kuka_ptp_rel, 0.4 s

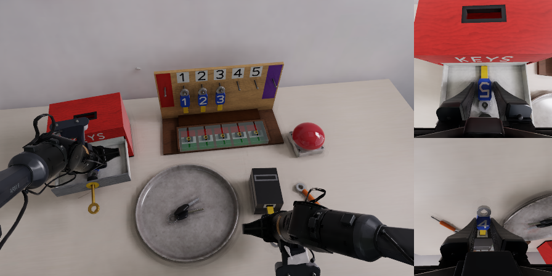R joints 39 87 -38 -26 36 -110, 228 -155 62, 33 -3 -94, 9 100 0, 27. L joints -9 110 -66 16 25 -29, 445 271 82, 48 7 -87, 14 -99 0, 40. Camera 14 24 698, 61 -7 -79, -12 -99 0

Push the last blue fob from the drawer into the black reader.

R: PTP_REL {A1 -0.06, A2 0.09, A3 -0.09, A4 0.03, A5 0.00, A6 -0.16}
R: GRIP(0.0)
L: PTP_REL {A1 -0.05, A2 0.06, A3 0.11, A4 0.33, A5 -0.12, A6 -0.28}
L: GRIP(40.8)
